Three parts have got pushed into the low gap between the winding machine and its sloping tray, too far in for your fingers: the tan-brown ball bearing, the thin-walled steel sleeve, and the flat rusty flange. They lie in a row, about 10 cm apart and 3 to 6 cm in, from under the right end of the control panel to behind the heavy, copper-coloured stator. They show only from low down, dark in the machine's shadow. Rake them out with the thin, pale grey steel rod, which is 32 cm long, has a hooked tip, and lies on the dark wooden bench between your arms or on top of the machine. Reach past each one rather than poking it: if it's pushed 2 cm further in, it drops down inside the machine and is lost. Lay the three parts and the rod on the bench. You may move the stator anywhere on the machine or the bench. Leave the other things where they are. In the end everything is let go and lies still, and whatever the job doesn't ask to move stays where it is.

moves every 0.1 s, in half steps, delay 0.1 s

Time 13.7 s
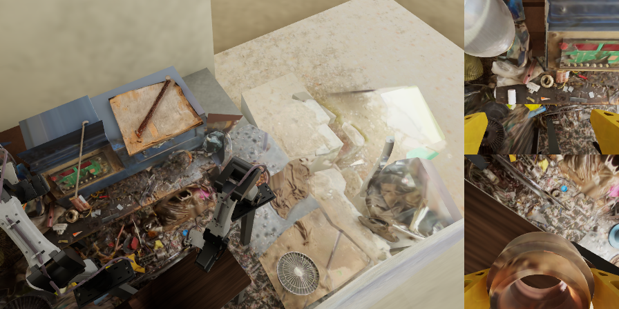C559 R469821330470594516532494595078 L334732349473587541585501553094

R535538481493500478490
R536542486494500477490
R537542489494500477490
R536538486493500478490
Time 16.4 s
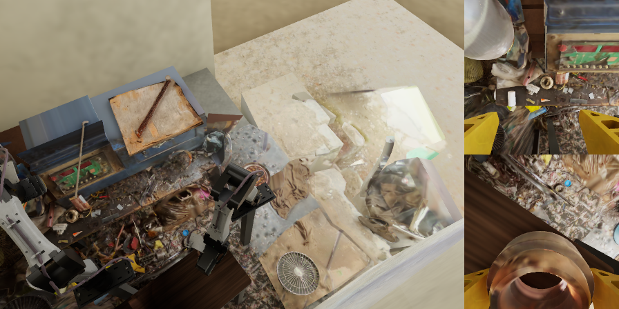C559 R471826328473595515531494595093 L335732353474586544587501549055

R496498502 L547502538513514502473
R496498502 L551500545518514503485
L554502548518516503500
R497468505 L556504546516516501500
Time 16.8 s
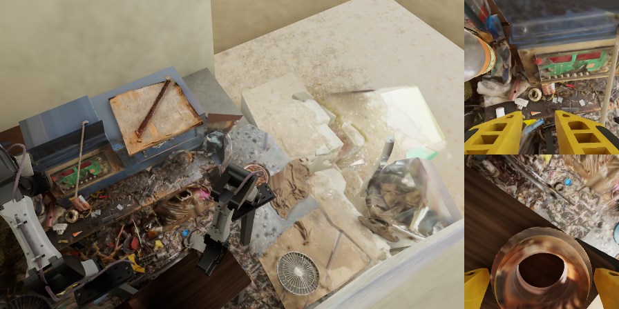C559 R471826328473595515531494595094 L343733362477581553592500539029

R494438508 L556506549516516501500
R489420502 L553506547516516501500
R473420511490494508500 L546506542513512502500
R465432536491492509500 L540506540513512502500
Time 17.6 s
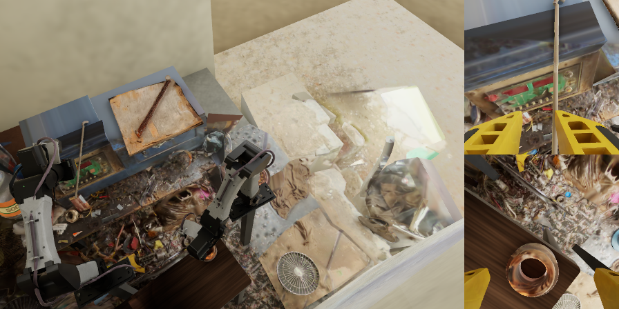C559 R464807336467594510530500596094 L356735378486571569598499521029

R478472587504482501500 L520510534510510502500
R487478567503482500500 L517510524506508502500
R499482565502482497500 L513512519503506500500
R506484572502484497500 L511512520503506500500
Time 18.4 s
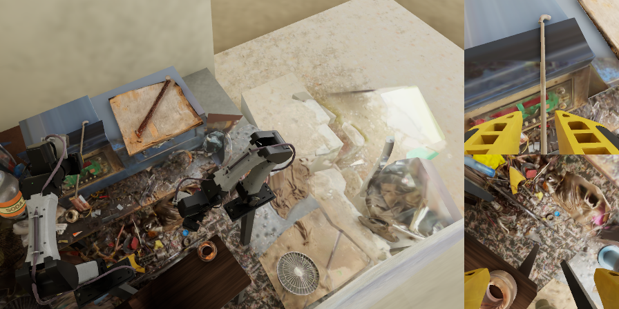C559 R457797359460591509527502596094 L359736385488566574599500516029

R526484574494496498500 L507508505
R522490552493494500500 L505508503
R530494548493494500500 L505508503
R541496550491498499500 L504508501
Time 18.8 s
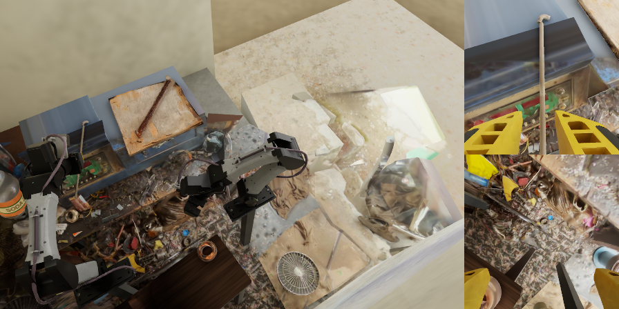C559 R458792372458590510532505595094 L359737386488566574599500516029

R544490563490504500500 L503504502
R533494543490498500500
R538496536490498500500
R545494536490498500500
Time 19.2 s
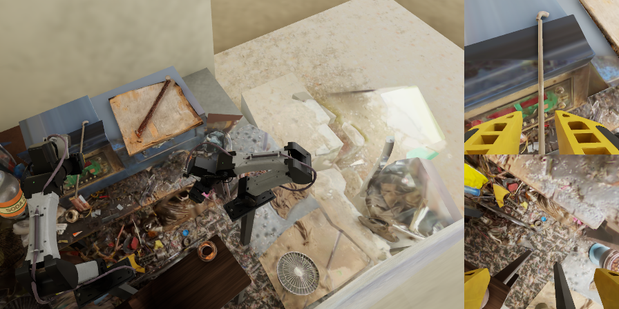C559 R464789384458590512542507591094 L359738386489567574599500515029

R548486546488504504500
R533486530489498505500
R532480525490496508500
R534470528490498510500
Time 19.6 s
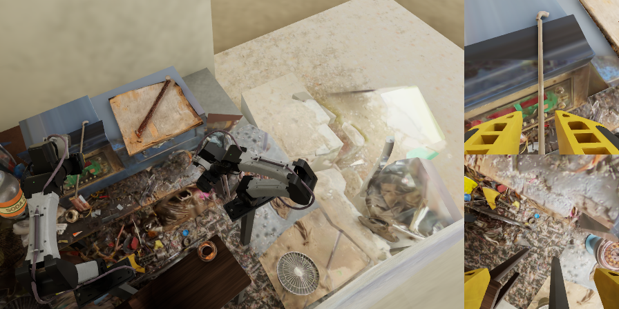C559 R473788393461591513552510585094 L359738386489567574599500515029

R540464540494502513500
R522464528497494515500
R524466524499492516500
R535466527497496515500
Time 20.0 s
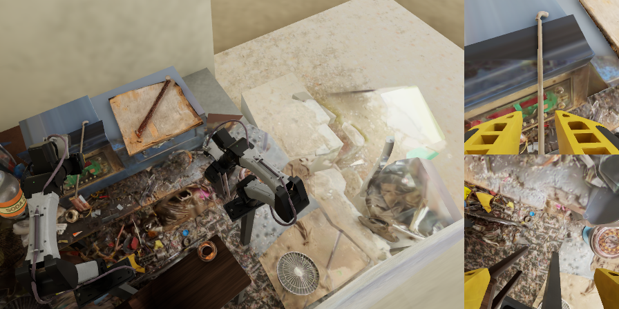C559 R482785401461591515561513578094 L360738386489567574599500515029

R546466535497500515500
R528468527500494514500
R527476528502492518500
R536484532502496521500
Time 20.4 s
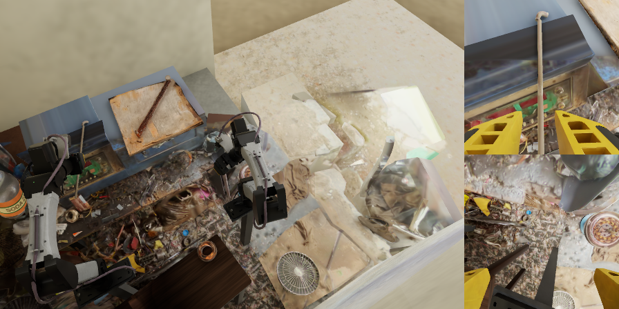C559 R492782406462591514568518571094 L360738386489567574599499515029

R547490540501502523500
R529488532505494521500
R517508521508490527500
R513532516510490534500
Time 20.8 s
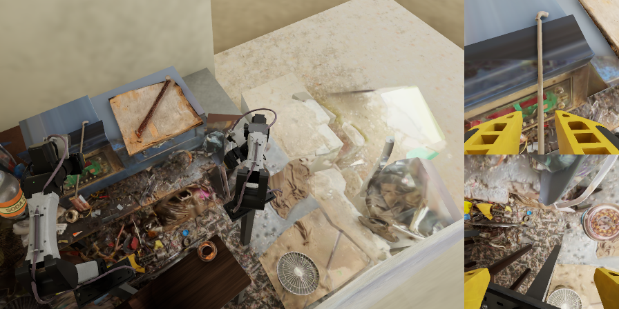C559 R502784412458590512572525564094 L360738386489567574599499515029

R515552510507492539500
R500546500506490536500
R494538498509490533500
R493530503511492530500
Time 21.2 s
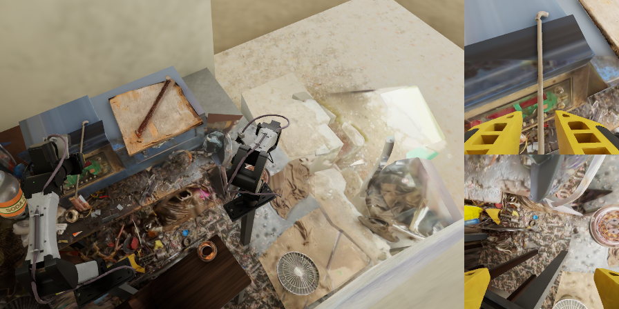C559 R507793413447584511569535564094 L360738386489567574599499515029

R494532501508496530500
R491526499508496527500
R488518499507498525500
R487512501510498521500
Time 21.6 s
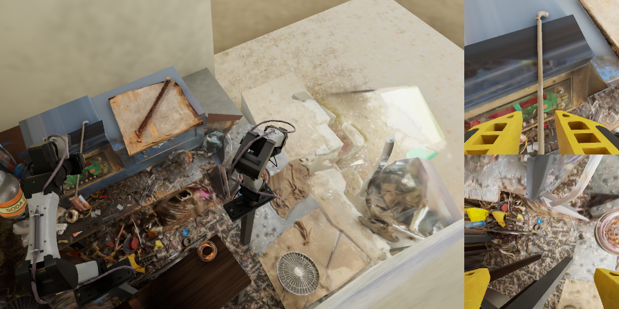C559 R509798413440579509565541564094 L360738386489567574599499515029

R489510502508500520500
R488510499508502520500
R488510499508502520500
R488510499506502519500
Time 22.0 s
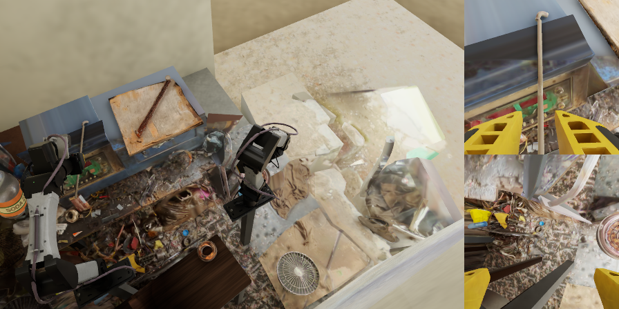C559 R510801414437577510563543565094 L360738386489567574599499515029

R486504500507502517500
R486498500507502515500
R484494501508504513500
R486494500507504515500
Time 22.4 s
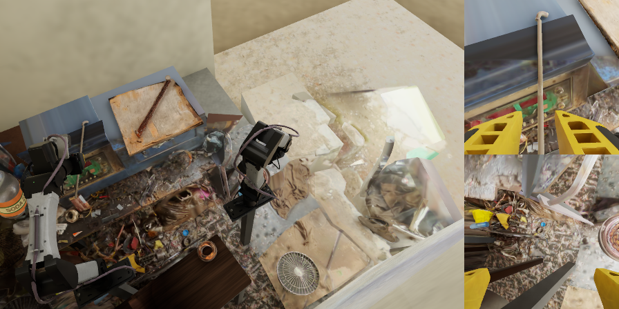C559 R510803414435576509561545565094 L360738386489567574599499515029

R486494500507504515500
R483494500505504513500
R484494501505502511500
R490494500504502508500
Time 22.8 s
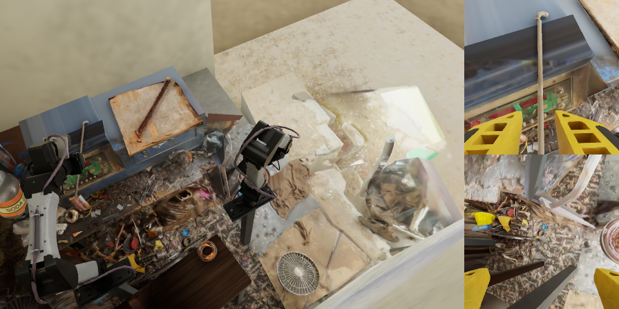C559 R509802414433573511560546565094 L360738386489567574599499515029

R494496501
hold
hold
hold
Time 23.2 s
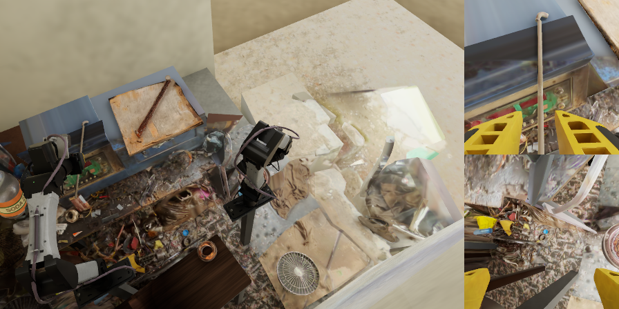C559 R508802414431571513560546566094 L360737386489566574599499515029

hold
L495512494490498508500
L489526488479494517500
L495532497474496523500
L499532509473498528500
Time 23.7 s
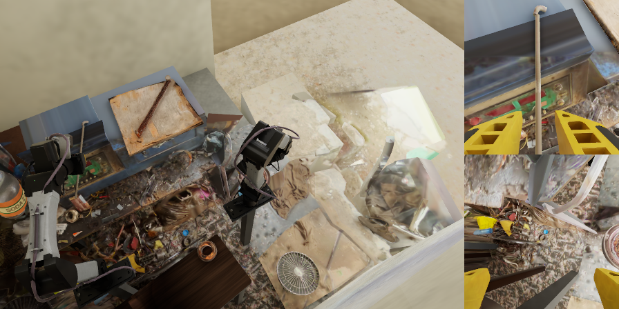C559 R508802414431571513560546566094 L361740386487571569599503515029

L494522508481498523500
L489522502486496520500
L483522496490496515500
L488524496492498511500
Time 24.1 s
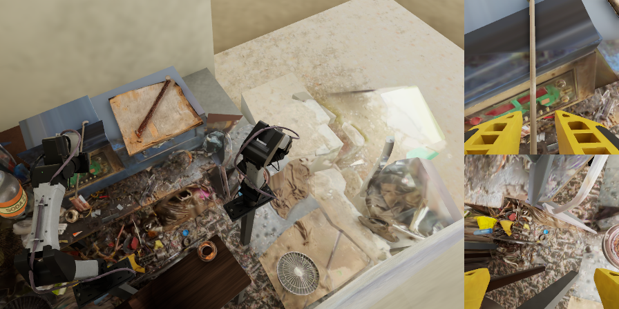C559 R508802414431571513560546566094 L362743388482575564598512514029

L489530495491498509500
L491536491490500508500
L490544486488500506500
L490546486487500505500
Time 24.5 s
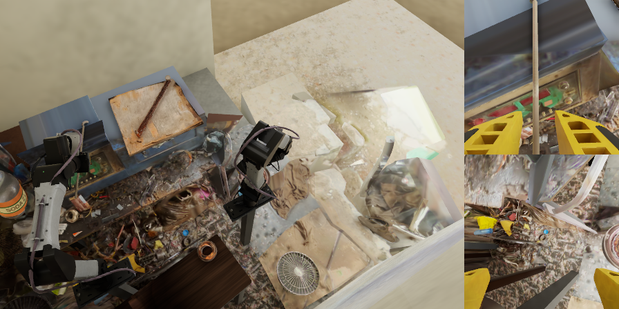C559 R508802414431571513560546566094 L361744388480574564598514515029

L490540486489498505500
L490532486491498503500
L490530486491498503500
L490526486492498504500
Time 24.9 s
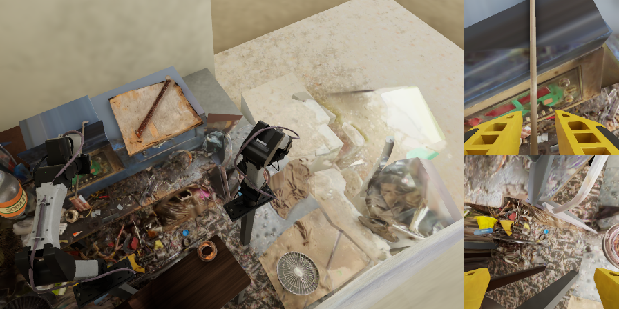C559 R508802414431571512560546566094 L361745388480575563598514514029

L492526487492498504500
L492526487492498504500
L492516490494500505500
L493508493
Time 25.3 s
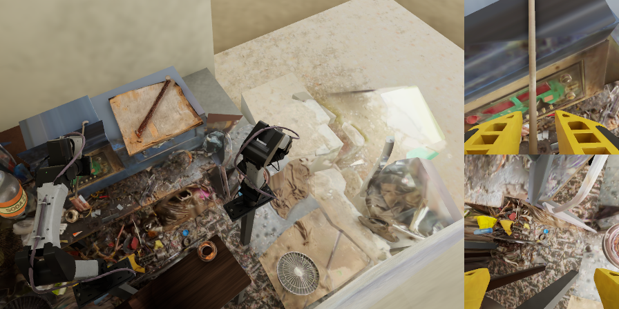C559 R508802414431571512560546566094 L361748387479577561598515514029

L496502495
hold
hold
hold
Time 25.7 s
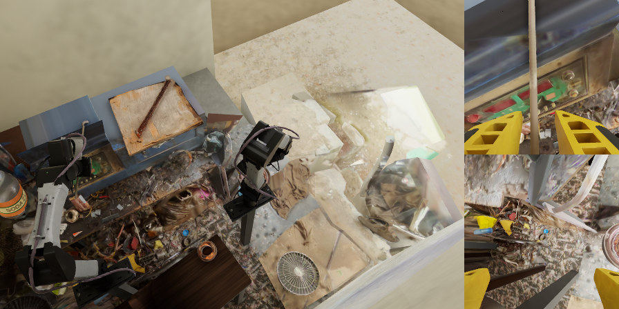C559 R508802414431571512560546566094 L360749387479577560598517513029

hold
hold
L501498498501500498471
L500500500501500498471
L502500501500500497492
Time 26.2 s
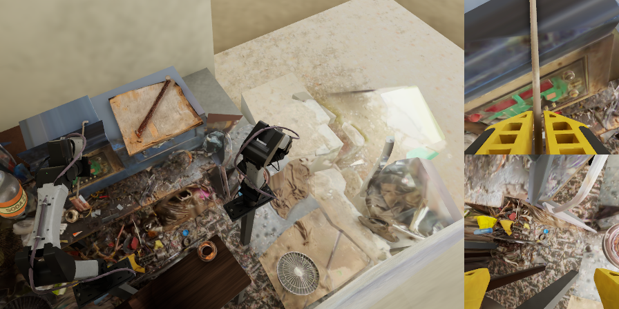C559 R508802414431571512560546566094 L360749386478577560598517514007

L502502501500500497494
L502500501500500497494
L502500501498500499494
L502504497
L503508492495500497494
L501490488494496498494
L498474486494492498494
L511448481501484498494
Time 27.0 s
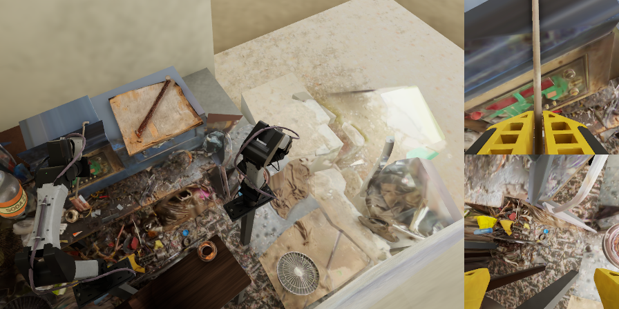C559 R508802414431571512560546566094 L360747384478578558598517514007

L524430480510478500494
L543436477516476501494
L557440471522476503494
L560442466528474502494
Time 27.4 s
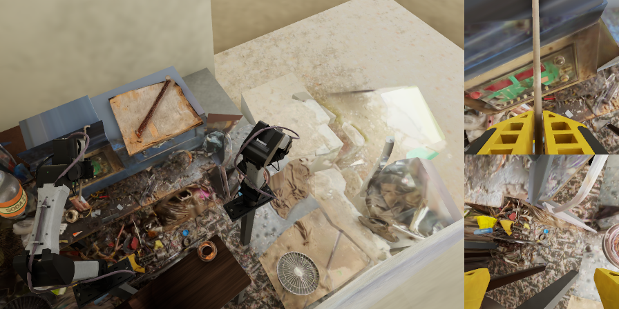C559 R508802414431571512560546566094 L369743379476580555597516518007

L537452472523476502494
L532468469522476500494
L538482466517476500494
L554484457519480501494
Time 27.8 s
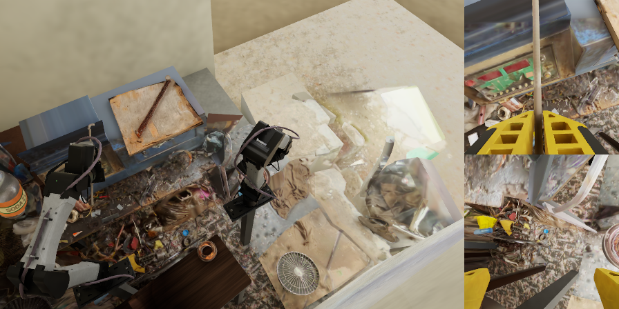C559 R508802414431571512560546566094 L379740373474576560596515524007

L535480471519480501494
L531478473523480499494
L538480470523480499494
L552482463524484497494
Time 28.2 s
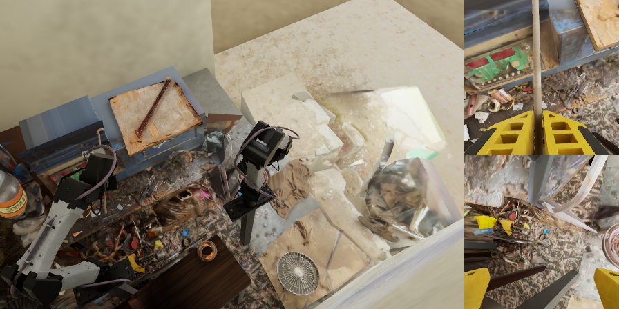C559 R508802414431571512560546566094 L390739367474573563596513525007

L534482475522482496494
L527486479522482496494
L528494478521482498494
L541500473521488498494
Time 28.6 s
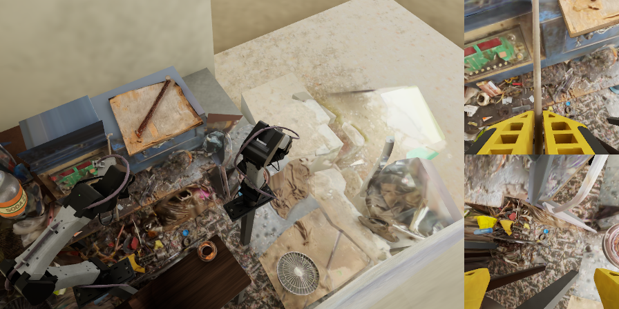C559 R508802414431571512560546566094 L400740361475571566596509526007

L543502474521488498494
L540512477521488498494
L538522480518488498494
L537528482517488500494
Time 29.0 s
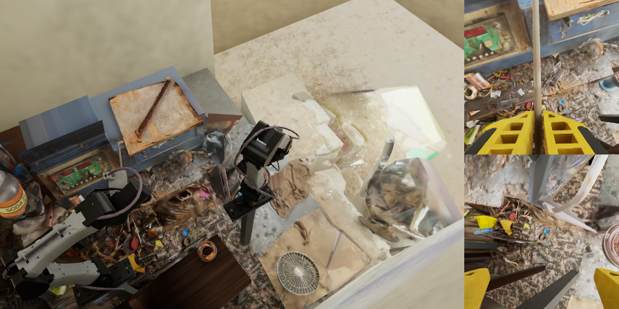C559 R508802414431571512560546566094 L409744355478570568597506525007

L540528481517490500494
L538534485517492500494
L535538485517494500494
L532542488517494500494
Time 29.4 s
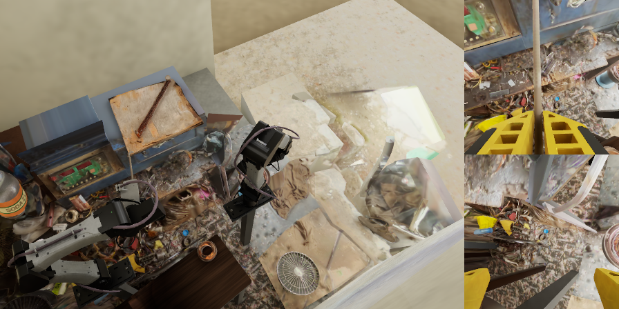C559 R508802414431571512560546566094 L416752349479569569597505524007

L537540489516496499494
L534544497514496500494
L532548503514498500494
L528552505513498502494
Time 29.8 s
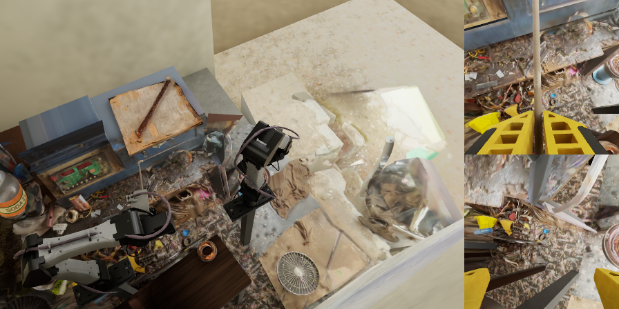C559 R508802414431571512560546566094 L423762346481570569597503523007

L527554504514500505494
L524560512511500505494
L520566521511498505494
L514570525510498507494
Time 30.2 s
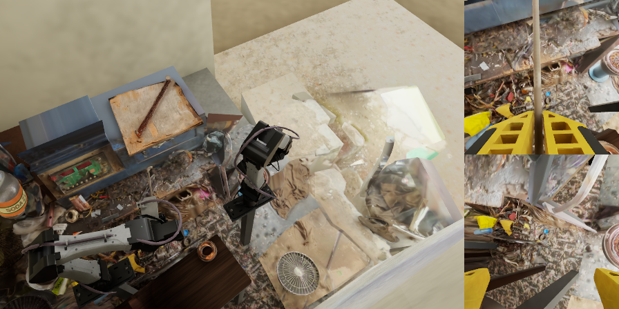C559 R508802414431571512560546566094 L428774346484569570597500522007

L505552521509498509494
L499552526508498510494
L500558534506496509494
L497572539505496511494
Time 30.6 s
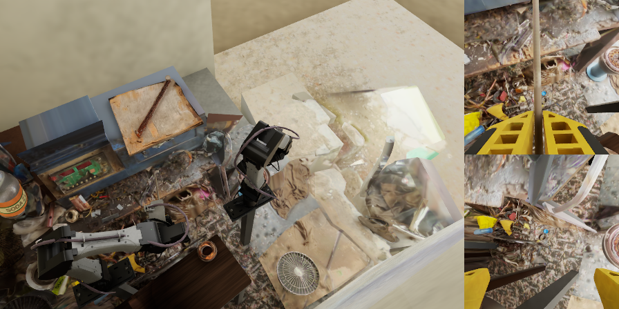C559 R508802414431571512560546566094 L432785349485569570597498523007

L492556529502498514494
L491554528501500513494
L497560532501500508494
L496574537500500510494
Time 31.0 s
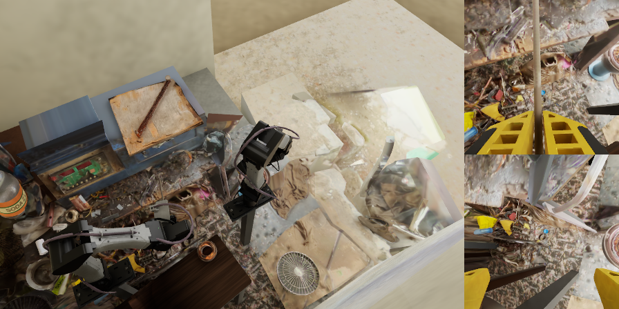C559 R508802414431571512560546566094 L434795353485571569597497524007

L487556525500500514494
L486554524498502513494
L489550529500502510494
L488556531498502513494
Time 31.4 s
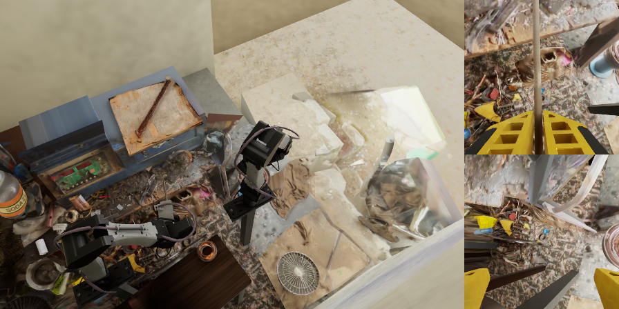C559 R508802414431571512560546566094 L435806356486573567597497523007

L481550523497502515494
L479536527501500513494
L478524528502498511494
L473520528504496512494
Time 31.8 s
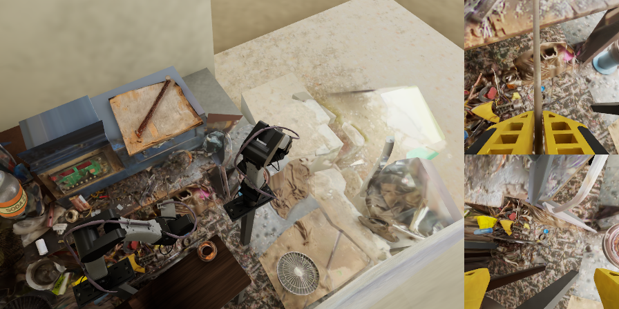C559 R508802414431571512560546566094 L434813359485575564597500522007

L476516524504496512494
L478514524505496511494
L480512522505496511494
L481510523505498511494
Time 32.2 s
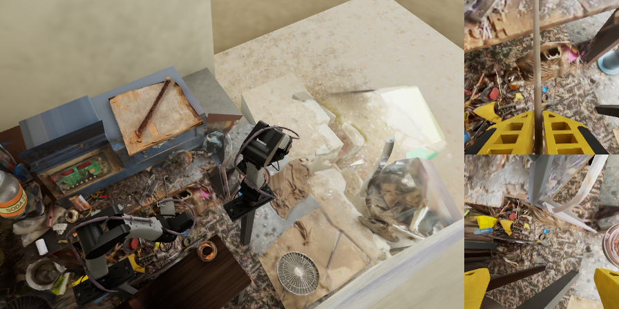C559 R508802414431571512560546566094 L432815361483576563597502524007

L481510523505498511494
L483506520506498509494
L486504517506498509494
L485502514506496509494
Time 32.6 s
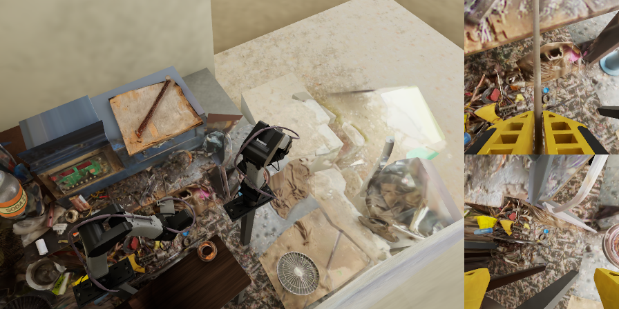C559 R508802414431571512560546566094 L431816363483576563597503523007

L486502512506496509494
L486502512506496509494
L486502512506496509494
L489500512505496506494
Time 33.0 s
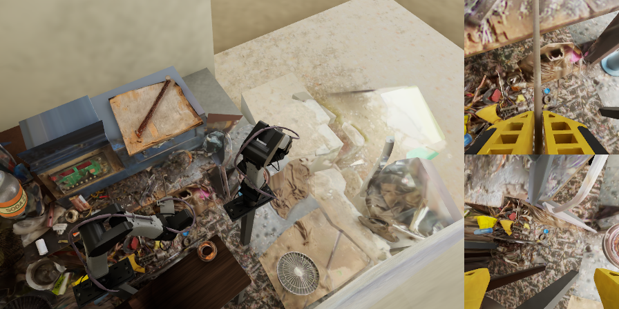C559 R508802414431571512560546566094 L430817363481575563597505523007

L493498510
L499496509
L504496505
L505496503
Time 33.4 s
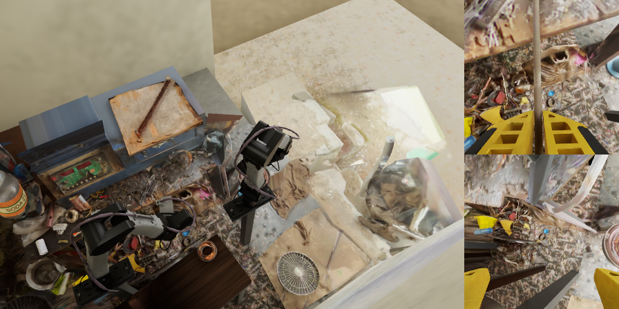C559 R508802414431571512560546566094 L429817364478574564597507525007

L505496503
L503496502
L503496502
L503496502
L503496502
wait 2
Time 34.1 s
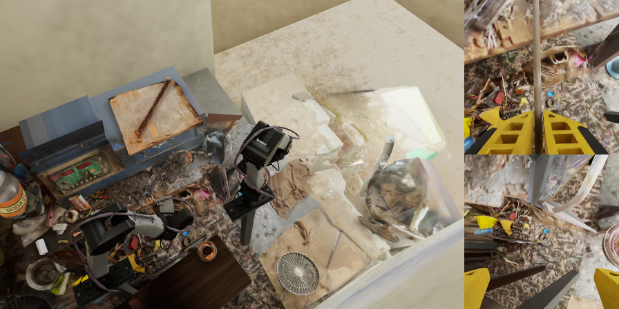C559 R508802414431571512560546566094 L429817364478574564597507525007

hold
L502496511500504500494
L502494521500506500494
L495492535499506502494
L490492546498506503494
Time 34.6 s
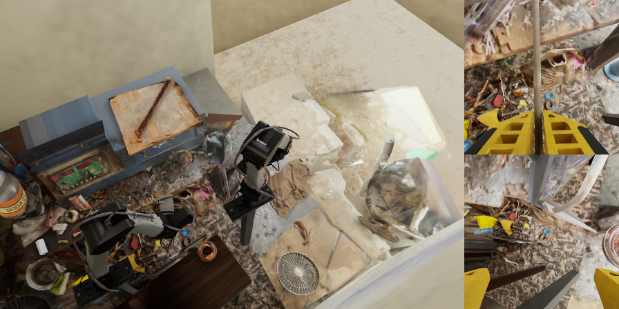C559 R508802414431571512560546566094 L429816368479573565597505525007

L487492550496504502494
L489494551496506502494
L491498545494506501494
L492502543493508503494
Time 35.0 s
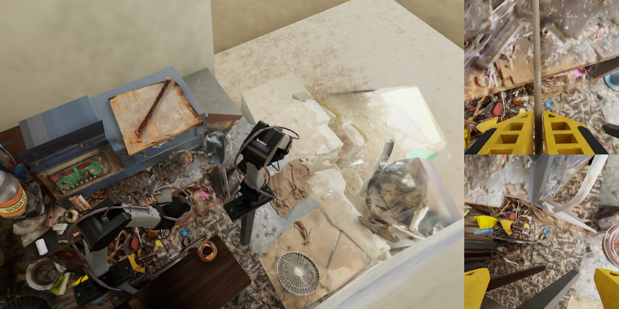C559 R508802414431571512560546566094 L426813377478571566596505527007

L493504539493508503494
L494504540492508501494
L495502538493508500494
L497502539493506500494
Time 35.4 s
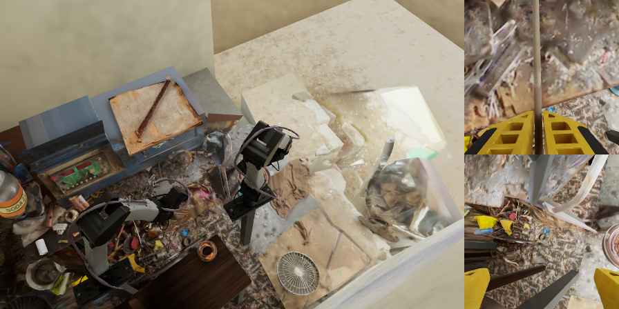C559 R508802414431571512560546566094 L423812384477572566596506526007

L497502539493506500494
L499504540493506500494
L494506537493504500494
L493508534493502500494
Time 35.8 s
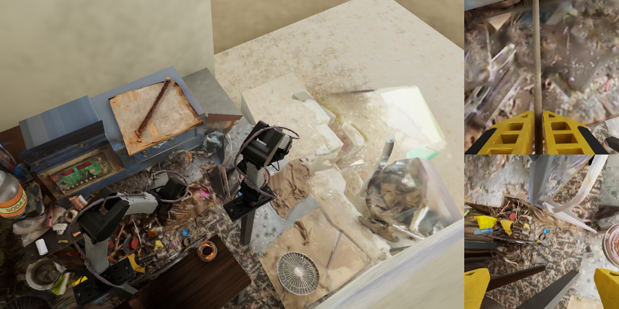C559 R508802414431571512560546566094 L422811392477572566596506527007

L508510520491504499494
L525510513492504497494
L537510506492506497494
L542510503493504495494
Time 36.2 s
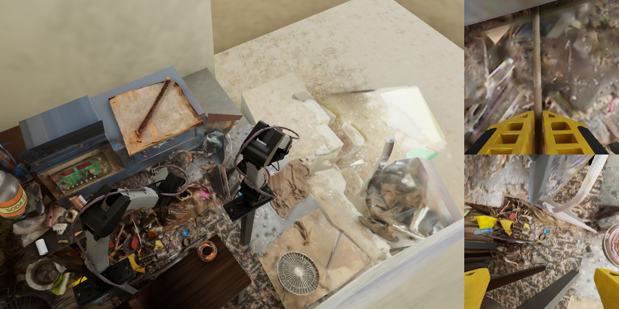C559 R508802414431571512560546566094 L422812396475573564596508528007

L546510498495502494494
L553512493496502492494
L559514482497502493494
L557514474497502493494
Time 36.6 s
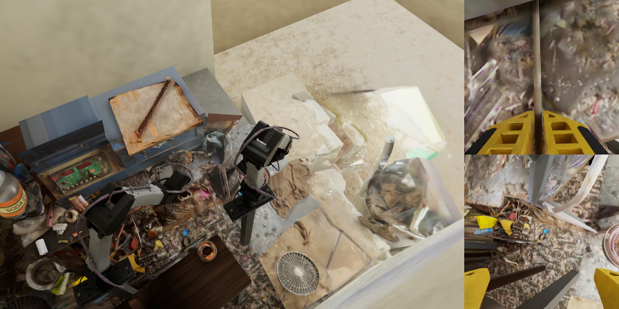C559 R508802414431571512560546566094 L427812397475574563596508528007

L554516465496502495494
L554518462496500495494
L554520462
L552520463
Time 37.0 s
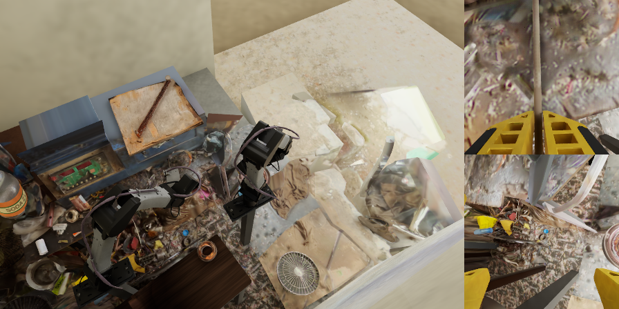C559 R508802414431571512560546566094 L435813393476574563596508528007

L551518462
L551518462495500497494
L551518462495500497494
L551520462
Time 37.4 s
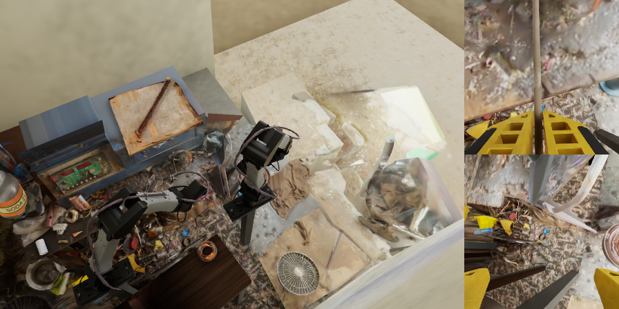C559 R508802414431571512560546566094 L442815388476574563596508528007

L552520461
L550520459
L550520459
L549520461
